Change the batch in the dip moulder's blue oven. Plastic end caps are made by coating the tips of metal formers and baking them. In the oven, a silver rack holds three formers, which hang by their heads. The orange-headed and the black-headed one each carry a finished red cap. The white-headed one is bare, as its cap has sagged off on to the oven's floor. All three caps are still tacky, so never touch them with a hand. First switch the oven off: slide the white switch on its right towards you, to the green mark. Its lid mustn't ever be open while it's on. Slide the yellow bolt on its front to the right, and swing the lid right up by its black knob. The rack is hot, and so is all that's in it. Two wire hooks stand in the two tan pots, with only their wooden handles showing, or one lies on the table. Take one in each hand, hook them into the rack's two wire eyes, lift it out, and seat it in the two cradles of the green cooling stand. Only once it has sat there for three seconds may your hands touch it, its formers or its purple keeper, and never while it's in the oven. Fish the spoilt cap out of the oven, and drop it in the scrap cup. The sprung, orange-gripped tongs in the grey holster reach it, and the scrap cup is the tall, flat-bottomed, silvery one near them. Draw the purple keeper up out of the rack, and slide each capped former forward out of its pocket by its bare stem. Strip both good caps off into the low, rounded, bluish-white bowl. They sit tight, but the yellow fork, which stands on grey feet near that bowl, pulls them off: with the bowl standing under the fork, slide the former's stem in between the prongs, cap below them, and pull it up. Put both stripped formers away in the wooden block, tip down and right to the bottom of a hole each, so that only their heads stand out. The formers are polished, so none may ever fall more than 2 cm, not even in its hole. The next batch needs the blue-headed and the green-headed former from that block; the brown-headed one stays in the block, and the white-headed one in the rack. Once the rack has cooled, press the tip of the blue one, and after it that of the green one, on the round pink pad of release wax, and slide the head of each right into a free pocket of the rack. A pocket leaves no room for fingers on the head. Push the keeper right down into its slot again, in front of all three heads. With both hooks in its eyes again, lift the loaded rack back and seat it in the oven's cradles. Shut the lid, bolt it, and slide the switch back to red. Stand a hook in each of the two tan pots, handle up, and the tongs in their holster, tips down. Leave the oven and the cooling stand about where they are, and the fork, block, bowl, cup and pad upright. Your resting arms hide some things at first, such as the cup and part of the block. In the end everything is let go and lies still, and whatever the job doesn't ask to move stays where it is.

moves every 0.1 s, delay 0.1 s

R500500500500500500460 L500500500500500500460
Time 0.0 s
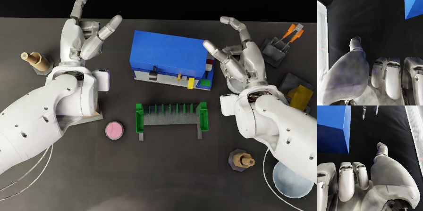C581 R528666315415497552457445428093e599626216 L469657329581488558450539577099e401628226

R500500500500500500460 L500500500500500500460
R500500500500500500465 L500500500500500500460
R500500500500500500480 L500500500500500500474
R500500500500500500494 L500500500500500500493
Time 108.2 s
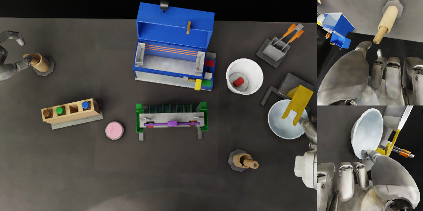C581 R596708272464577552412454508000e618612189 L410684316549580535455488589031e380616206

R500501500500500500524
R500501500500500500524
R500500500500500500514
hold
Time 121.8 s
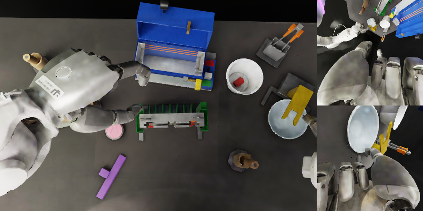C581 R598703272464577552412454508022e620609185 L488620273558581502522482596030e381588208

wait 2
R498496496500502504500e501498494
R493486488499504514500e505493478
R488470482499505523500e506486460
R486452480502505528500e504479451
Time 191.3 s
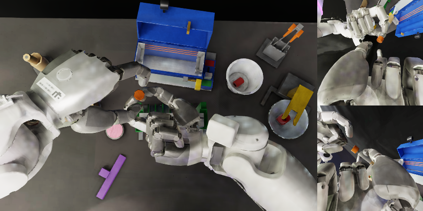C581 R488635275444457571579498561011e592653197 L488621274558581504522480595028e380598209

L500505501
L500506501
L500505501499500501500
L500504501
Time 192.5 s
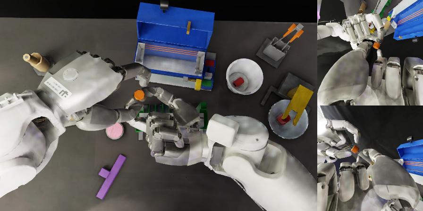C581 R488635275444457571579498561011e592653197 L488626275557582503522481596028e381599210

L500503501
L500503501
L500503500
L500502500500500500471
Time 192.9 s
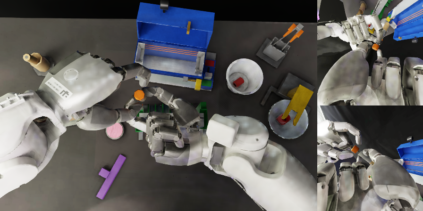C581 R488635275444457571579498561011e592653197 L488628275557582503522481596028e381600210

L501501500500500500471
L500500500500500500486
L500500500500500500486
L500500500500500500486
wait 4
R500500500500500500514
R500500500500500500514
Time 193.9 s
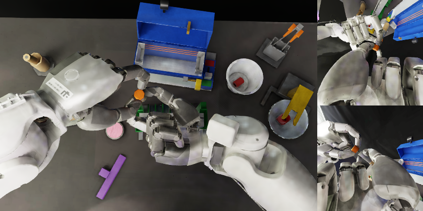C581 R488635276444457571579498561011e592653197 L488628275557582503522481596017e381600210

R500500500500500500510
hold
hold
hold
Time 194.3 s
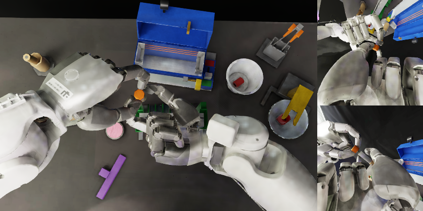C581 R488635276444457571579498561021e593652195 L488628275557582503522481596017e381600210

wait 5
R506501492e507499492
R516504475e520493477
R517504472e522491475
R508502487e510495488
R502501498
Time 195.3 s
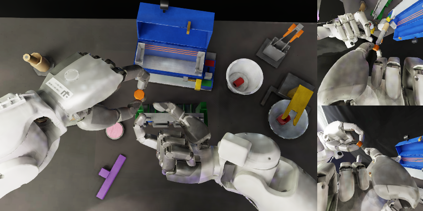C581 R493636267444457571579498561021e598651190 L488628275557582503522481596017e381600210

hold
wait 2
L494508505499498499490e498503497
L475530518496493496490e494511489
L451558527493488495490e489517479
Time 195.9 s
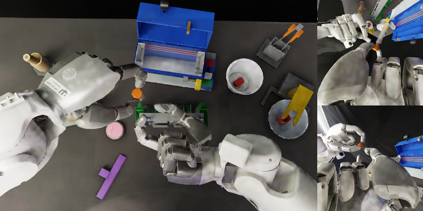C581 R493636267444457571579498561021e599650189 L483634279559581504517483597017e379602206

L432579522492485497490e488517471
L423585509493486500490e488513468
L429575496494489503490e491507472
L453548491497493503490e494502482
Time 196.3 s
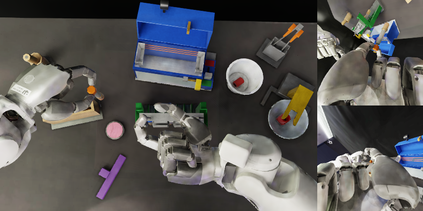C581 R493636267444457571579498561021e599650189 L453668283558581507497493600017e375607197

L482518495e498500493
L498503499
hold
hold
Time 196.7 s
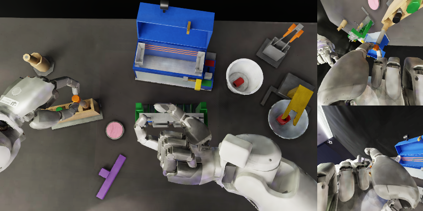C581 R493636267444457571579498561021e599650189 L448672282557581508495493600017e374608194

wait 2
L500505500
L500512500500500501490
L500510500
L500510500
L500513500
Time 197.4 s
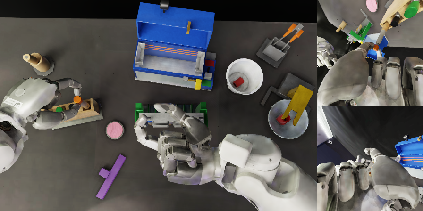C581 R493636267444457571579498561021e599650189 L448677282557582509495493600016e375609195

L500511500
L500510500
L501511500
L501512499
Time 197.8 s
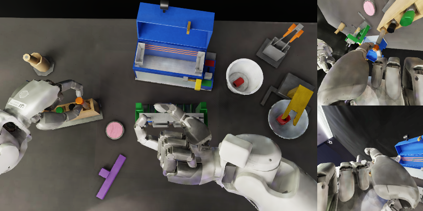C581 R493636267444457571579498561021e599650189 L448682282557582509495493600016e376610197

L500511499
L500509500
L501508500
L501507500
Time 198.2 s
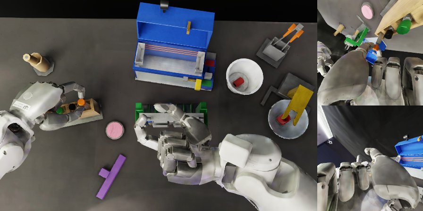C581 R493636267444457571579498561021e599650189 L448686282557582509495493600016e376612198

L500507500
L500506499
L500506499
L500505500
